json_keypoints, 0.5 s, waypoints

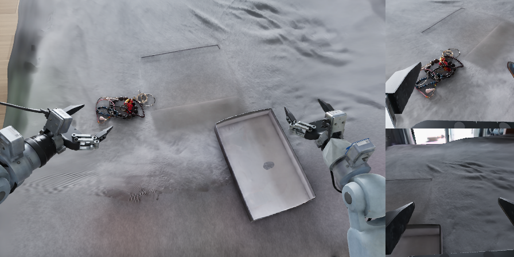R 542 -340 156, 93 24 -27, 25 -97 0, 101. L 496 212 173, 71 -56 -43, -62 -79 1, 101. Camera 150 -2 850, 41 -4 -91, -2 -100 4
{"right": {"points": [430.5, -368.5, 188.4, 527.5, -281.2, 156.3, 557.4, -398.8, 155.9]}, "left": {"points": [411.6, 278.8, 224.9, 459.0, 164.0, 173.7, 533.8, 259.0, 172.8]}}

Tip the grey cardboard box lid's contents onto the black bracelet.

{"left": {"points": [377.7, 340.9, 222.1, 434.8, 231.4, 169.0, 501.2, 332.9, 169.7]}}
